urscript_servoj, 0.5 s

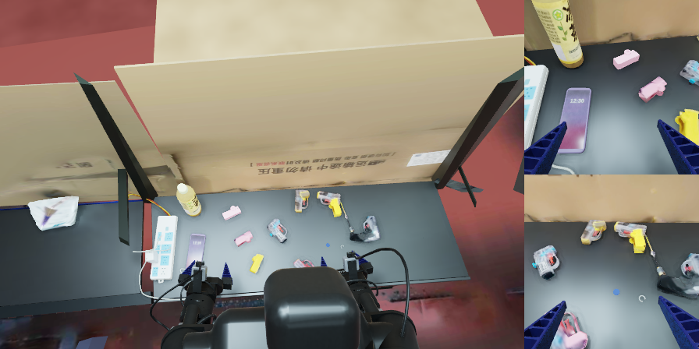R joints 48 -20 15 -143 -7 30 -87, 250 -209 125, 82 13 -56, 14 -99 -4, 103. L joints 49 17 -11 -141 12 27 92, 252 219 123, 83 -12 -55, -13 -99 2, 103. Camera 66 51 1367, 37 -2 -93, -6 -100 0
servoj([0.8337, -0.3478, 0.2565, -2.5015, -0.1223, 0.5193, -1.5169]) # right
rq_move(0) # right
servoj([0.8519, 0.2966, -0.1953, -2.4682, 0.2016, 0.4741, 1.6141]) # left
rq_move(0) # left

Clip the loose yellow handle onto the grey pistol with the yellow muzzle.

servoj([0.3892, -0.6001, 0.1299, -2.3957, -0.5348, 0.9295, -1.3801]) # right
rq_move(122) # right
servoj([0.5167, 0.2977, -0.1291, -2.5754, 0.2183, 1.1840, 1.4347]) # left
rq_move(136) # left
